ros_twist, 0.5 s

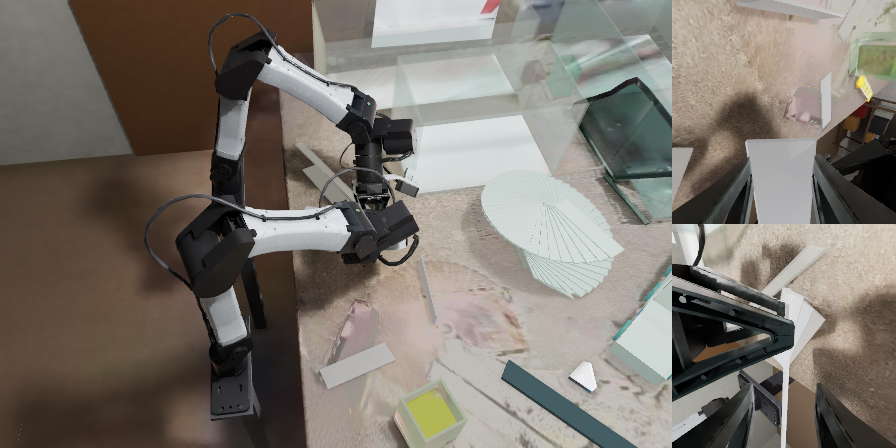R 276 -20 132, 1 70 -71, -1 -71 -70, 43. L 320 6 115, -3 -70 -71, 2 -71 70, 42. Camera 159 -673 1082, 7 58 -81, 99 -12 0

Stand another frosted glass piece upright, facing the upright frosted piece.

right_twist: {linear: {x: 0.000, y: 0.014, z: -0.015}, angular: {x: 0.00, y: -0.01, z: -0.01}}
right_gripper: {position: 0.036}
left_twist: {linear: {x: 0.000, y: 0.000, z: -0.001}, angular: {x: 0.00, y: 0.00, z: 0.00}}
left_gripper: {position: 0.031}
